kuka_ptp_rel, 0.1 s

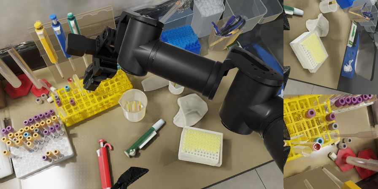R joints -64 -12 66 -59 -16 42 50, 583 33 84, 13 52 -85, 97 -23 1, 11. L joints -41 61 -77 -157 65 39 31, 211 -58 200, 33 -76 -56, -92 -40 0, 60. Camera 150 2 832, 40 -15 -90, -35 -94 0

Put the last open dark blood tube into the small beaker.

R: PTP_REL {A1 -0.37, A2 -0.43, A3 -0.09, A4 -1.20, A5 -0.22, A6 1.17, A7 0.07}
R: GRIP(3.8)
L: GRIP(59.9)
